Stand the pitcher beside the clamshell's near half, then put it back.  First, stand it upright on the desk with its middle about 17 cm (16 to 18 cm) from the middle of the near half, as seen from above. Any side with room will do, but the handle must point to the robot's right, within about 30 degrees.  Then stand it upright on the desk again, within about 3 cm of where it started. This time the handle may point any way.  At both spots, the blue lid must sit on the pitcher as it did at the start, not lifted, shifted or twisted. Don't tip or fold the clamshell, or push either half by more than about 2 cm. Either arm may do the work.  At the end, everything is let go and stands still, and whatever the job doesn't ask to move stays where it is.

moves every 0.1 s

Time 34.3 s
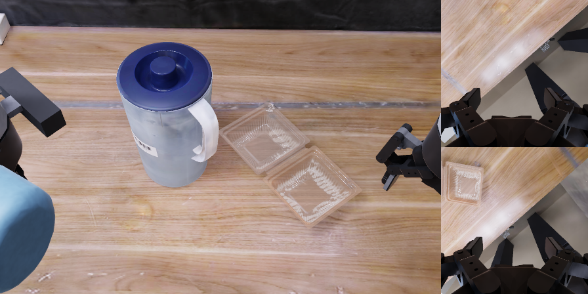C555 R561637326499600503571502430085 L436639328499600500572501431085

R493500506501494499500
R485501511503489497500
R473502521506480495500
R467503525507476494500
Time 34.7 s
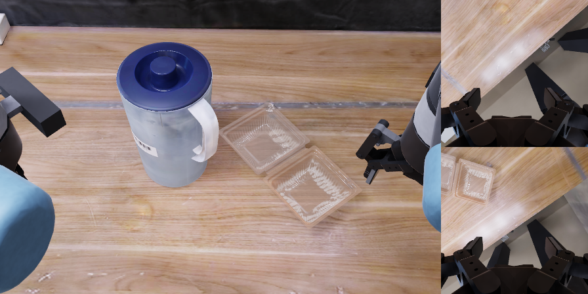C555 R555637331502600508582503442085 L436639328499600500572501431085

R463504529508472495500
R463505528508472495500
R462505528508472496500
R461505527508472497500
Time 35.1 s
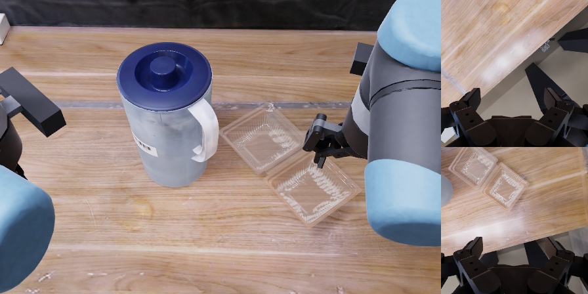C555 R542638342504598520597502474085 L436639328499600500572501431085

R462505527509472498500
R462505527510472499500
R462505528510472499500
R461505528509472500500
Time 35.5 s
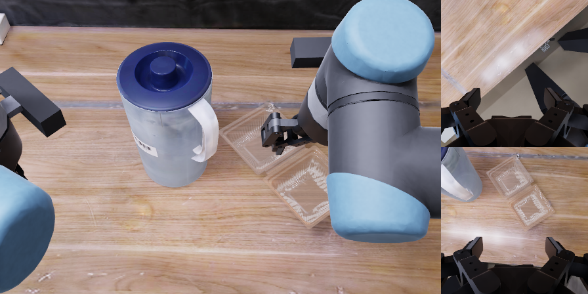C555 R528638353496594533600501509085 L436639328499600500572501431085

R461506528509472501500
R461506527509472502500
R461505527509472503500
R460505527508472503500
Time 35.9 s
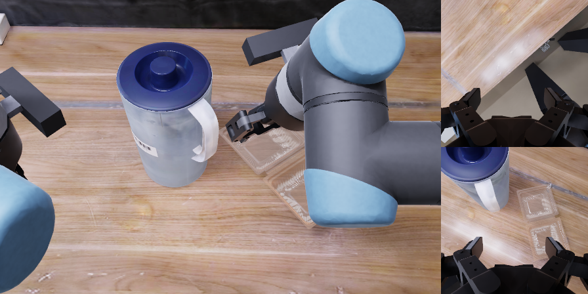C555 R514639363481590540590500543085 L436639328499600500572501431085

R464504524507475504500
R469504521506478504500
R478503515505483503500
R483502512503487502500
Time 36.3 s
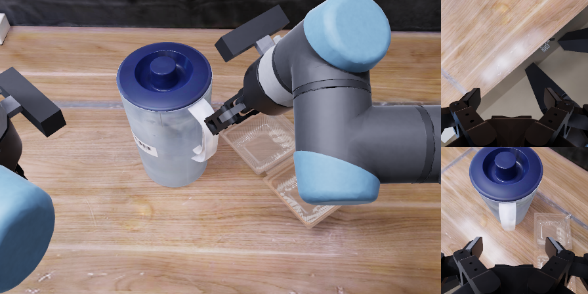C555 R504640370466585540576500565085 L436639328499600500572501431085

R491501506501494501500
R495501502
R499502499
R499502499
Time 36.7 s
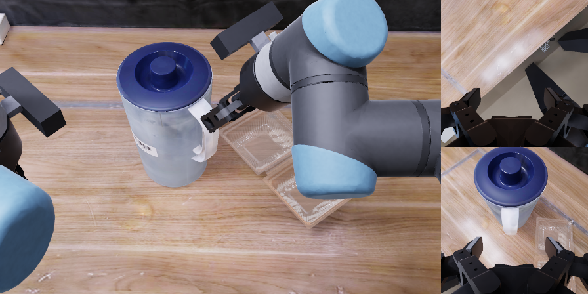C555 R502640371464585539574500567085 L436639328499600500572501431085

R499502499
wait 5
R498509501500500500490
R496517502499500499490
R492530505497500498490
R489537506496500497500
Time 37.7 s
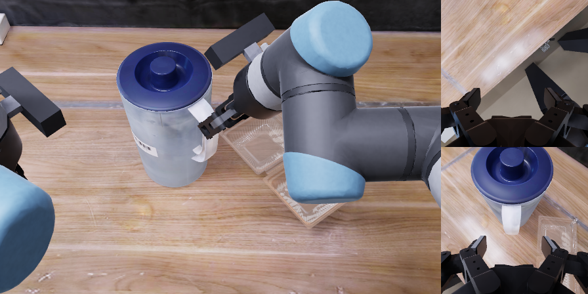C555 R500647372466586537574500567075 L436639328499600500572501431085

R487543508496500496500
R488542509496500496500
R489537509496501497500
R491532508497501497500
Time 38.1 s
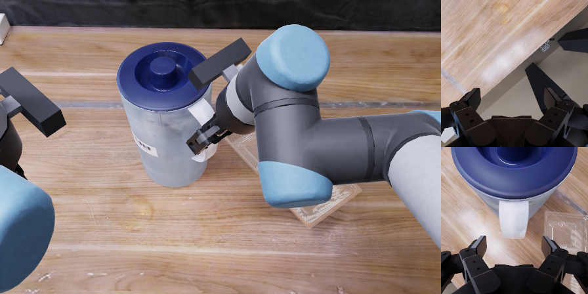C555 R496662375470589533574500567075 L436639328499600500572501431085

R493523507498500498500
R495518506498500498500
R497508504
R498503502
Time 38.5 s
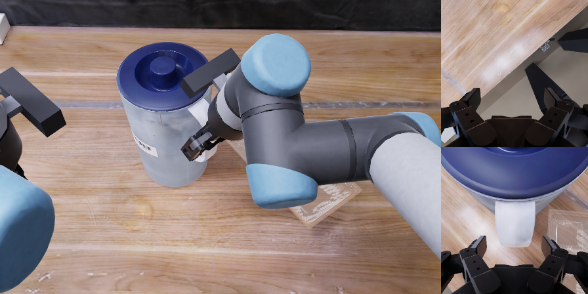C555 R494668377472591531574501567075 L436639328499600500572501431085

R500498502
R500498501
R500498501
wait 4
R500499501501500500460
R500500500501500500460
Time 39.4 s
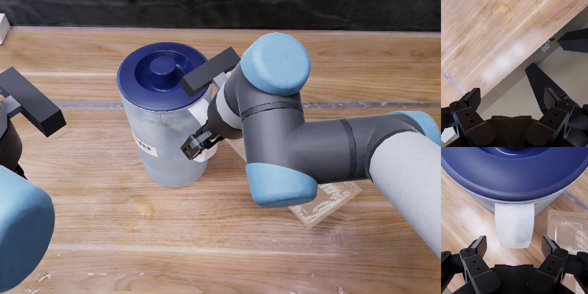C555 R494667377472591531574500567068 L436639328499600500572501431085

R500500500500500500460
R500500499500500500460
R500500500500500500460
R500500500500500500465
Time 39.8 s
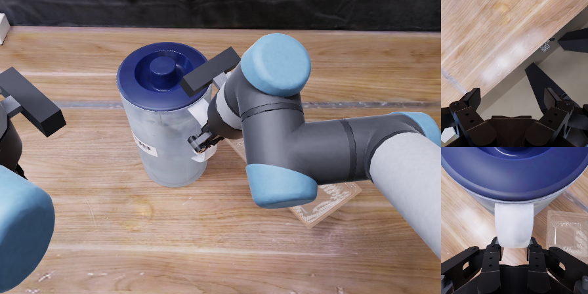C555 R494667377472591532574500567028 L436639328499600500572501431085

R500501500500500500473
R500501500500500500472
R500501500500500500472
hold
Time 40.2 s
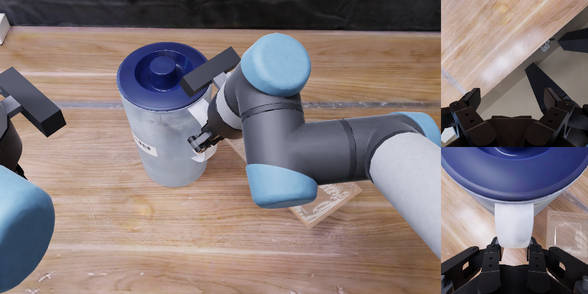C555 R494667377472591532574500567028 L436639328499600500572501431085

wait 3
R500497500
R500493500
R507486495500496500490
R515481491500493500490
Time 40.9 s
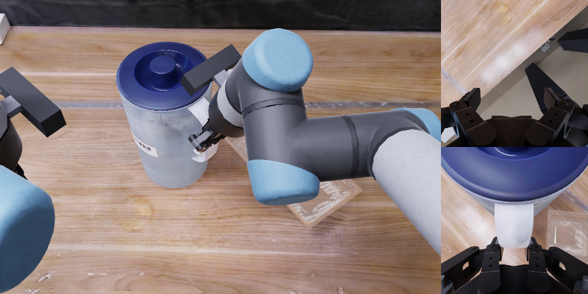C555 R495665376471591530573501569028 L436639328499600500572501431085

R530479482501485500490
R541481476501480500490
R552487470501473501490
R556492467501471501490
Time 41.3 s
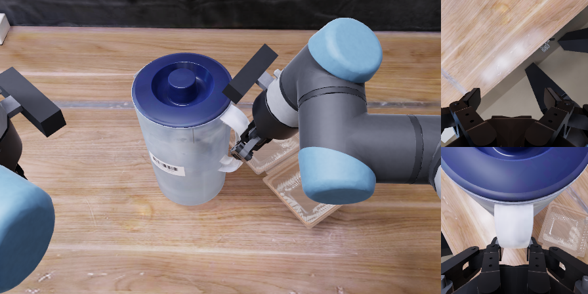C555 R510660367464591521552501585028 L436639328499600500572501431085

R556497467501469501490
R554497467501469500490
R546497471501472500490
R541497474501474500490
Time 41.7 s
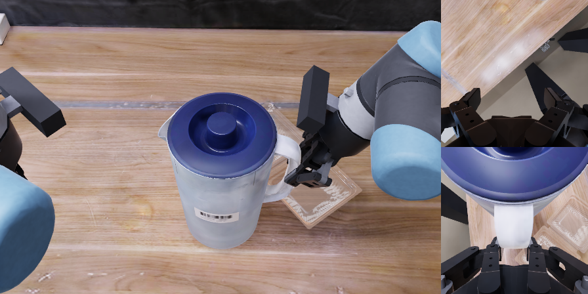C555 R528660355458591506517501599028 L436639328499600500572501431085

R529497483501482500490
R521497489501487500490
R510496496501494500490
R505496499502497500490
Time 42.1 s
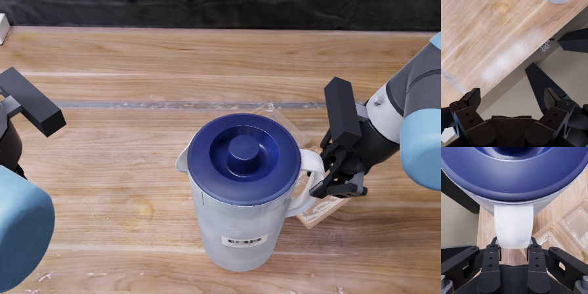C555 R535660351457590499501501600028 L436639328499600500572501431085

R501497501
R501498501
R501498501
R501498501
R501498501
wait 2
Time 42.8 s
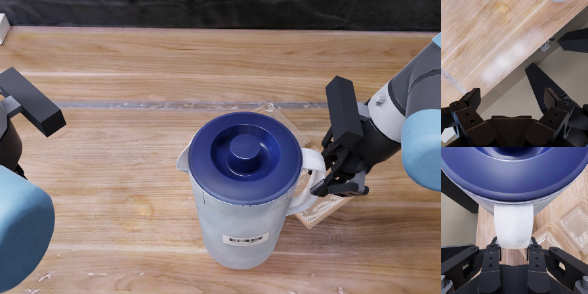C555 R535660351458591501501500600028 L436639328499600500572501431085

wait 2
R500504500
R500509501
R500515501
R500517501
R499516500
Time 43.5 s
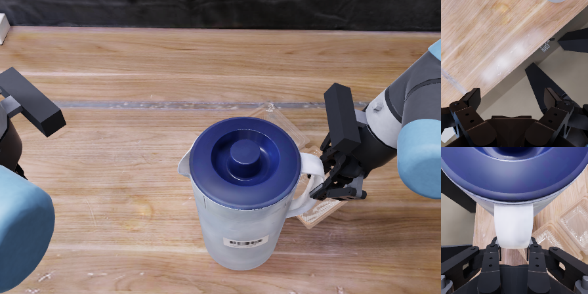C555 R536664352458591501501499600028 L436639328499600500572501431085

R499514499
R499511499
R499508499
R499505499
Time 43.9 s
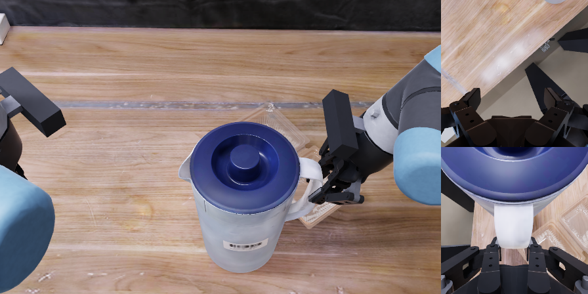C555 R536667352458591501502499600028 L436639328499600500572501431085

R499504499
R499503499
R499503499
R499502499
R499502499
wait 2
R500501499499500500540
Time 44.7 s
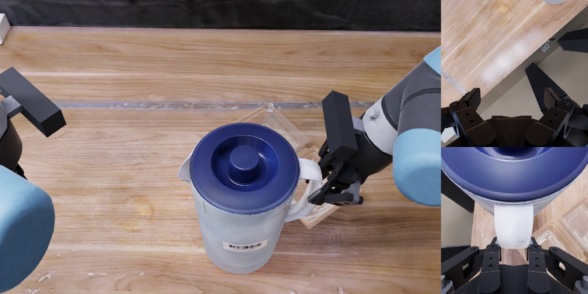C555 R536667352458591501502499600028 L436639328499600500572501431085

R500501499499500500540
R500501499499500500540
R500501499500500500540
R500501500500500500537
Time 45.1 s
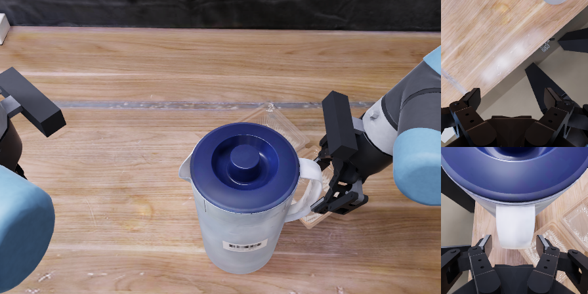C555 R535667352457590501502500600067 L436639328499600500572501431085

R500501500500500500524
R500500500500500500512
hold
hold
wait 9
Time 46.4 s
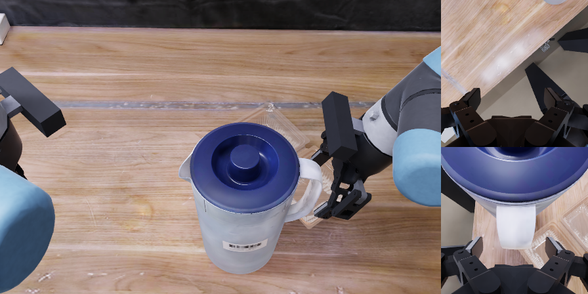C555 R535667352457590501502500600085 L436639328499600500572501431085

R500500500500500500460
R500500500500500500460
R500500500500500500460
R500500500500500500460
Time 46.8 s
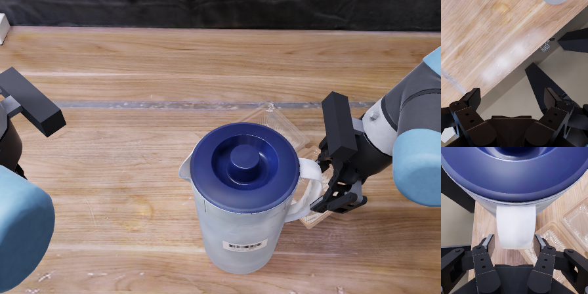C555 R535667352457590501502500600049 L436639328499600500572501431085

R500500500500500500460
R500500500500500500460
R500500500500500500467
R500500500500500500473
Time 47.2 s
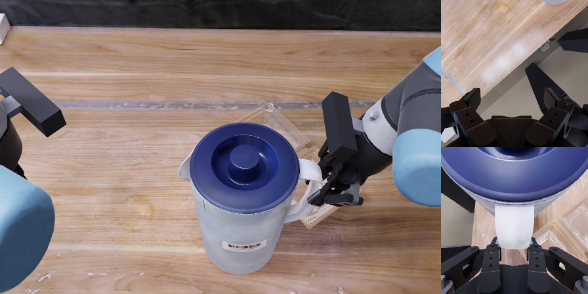C555 R535667352457590501502500600028 L436639328499600500572501431085

R500500500500500500473
R500500500500500500473
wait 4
R500496500
R500493500
R495486507
R491482514
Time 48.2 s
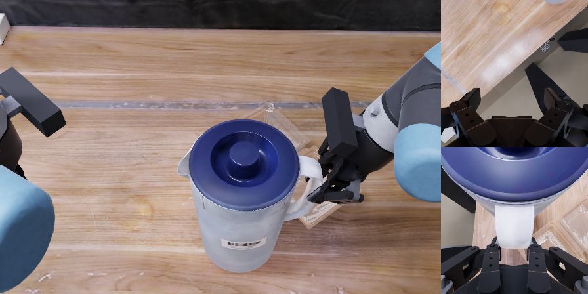C555 R535665352457590501502500600028 L436639328499600500572501431085

R480480530
R472484540
R462490553
R458496557
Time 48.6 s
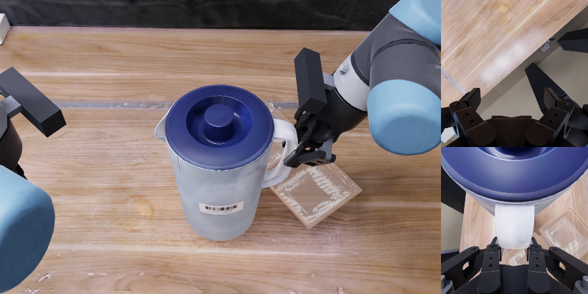C555 R524660367458591501502500600028 L436639328499600500572501431085

R456499561
R456499561
R459499556
R463500551
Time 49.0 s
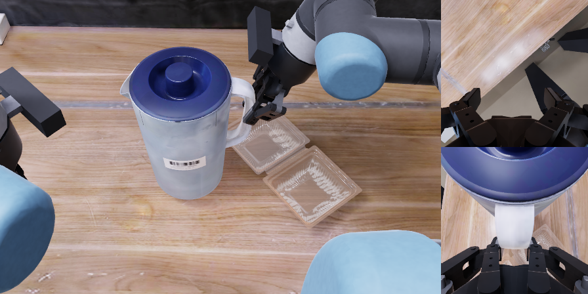C555 R510659388458591501502500600028 L436639328499600500572501431085

R473500537
R480500528
R490499513
R495500506
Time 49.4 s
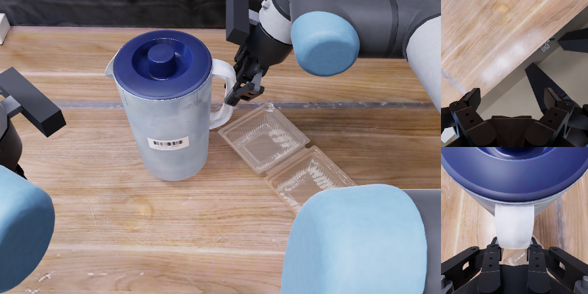C555 R503660396458591501502500600028 L436639328499600500572501431085

hold
R498500501
R498499501
R498499501
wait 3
R500505501
R500510501
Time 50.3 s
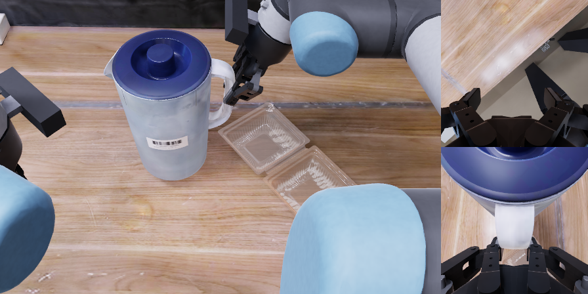C555 R503660397457590501502500600028 L436639328499600500572501431085

R500516500
R500518499
R500517499
R500515499
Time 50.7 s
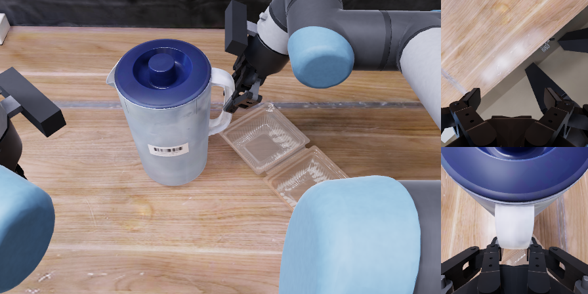C555 R503665397457590501502499600028 L436639328499600500572501431085

R500510499
R500508499
R500504499
R500503499
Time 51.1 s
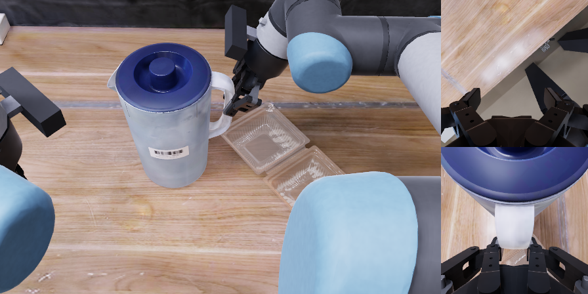C555 R503667397457590501502499600028 L436639328499600500572501431085

R500502499
R500502499
R500502499
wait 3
R501501499499500499540
R501501499499500499540
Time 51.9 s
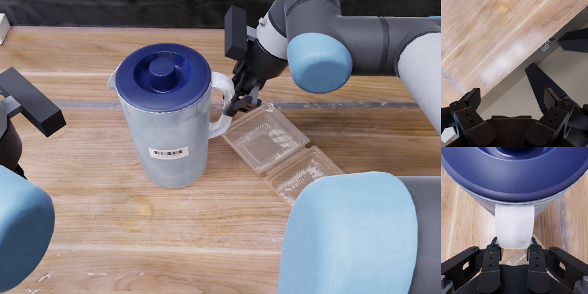C555 R503667397458591501502500600031 L436639328499600500572501431085

R500501499499500500540
R500502500500500500540
R500501500500500500537
R501501500500500499524
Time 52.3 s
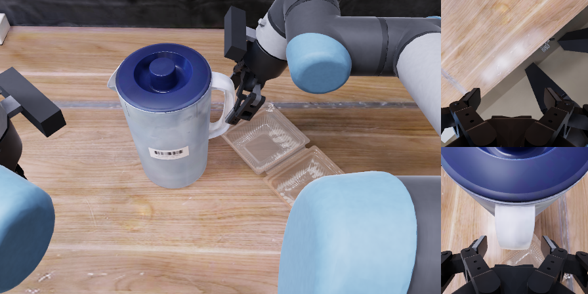C555 R503668397458591501502500600079 L436639328499600500572501431085

R501500500500500500512
hold
hold
hold
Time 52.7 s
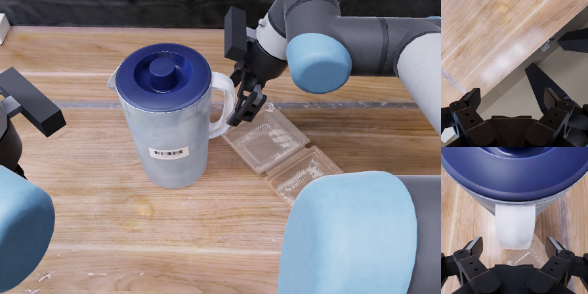C555 R503668397458591501501500600085 L436639328499600500572501431085

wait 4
R505489500500500502500
R510478500500500503500
R519460500500500506500
R524450500500500507500
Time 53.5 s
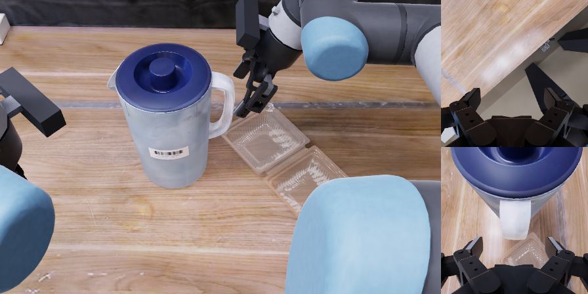C555 R507660397454589500501501600085 L436639328499600500572501431085

R525448500501500507500
R522454500501500505500
R516466500501500504500
R513473500501500503500
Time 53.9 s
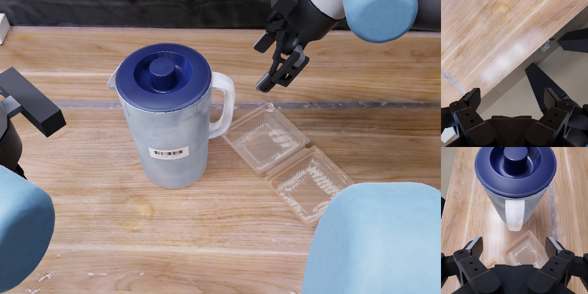C555 R515645397448585500501501600085 L436639328499600500572501431085

R507485500
R503492500
R500497500
R500497500
R500497500
R500497500
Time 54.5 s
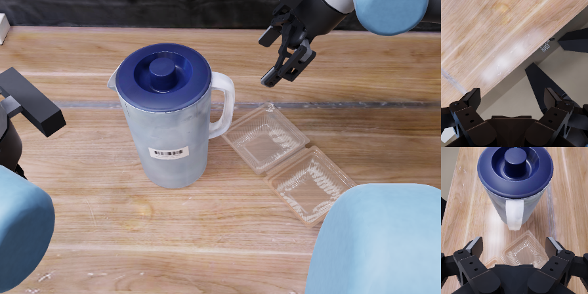C555 R516643397447585501501500600085 L436639328499600500572501431085

R500498500
hold
hold
hold
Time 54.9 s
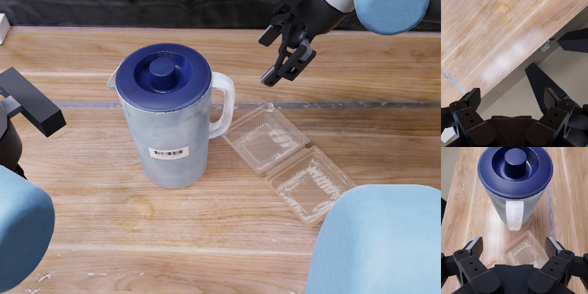C555 R516642397447585501501500600085 L436639328499600500572501431085

hold
hold
hold
hold
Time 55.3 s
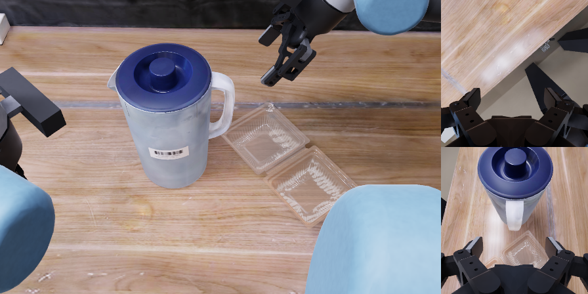C555 R516642397447585501501500600085 L436639328499600500572501431085

hold
hold
hold
hold
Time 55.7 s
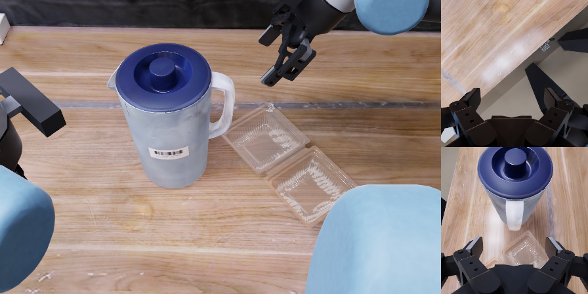C555 R516642397447585501501500600085 L436639328499600500572501431085

done
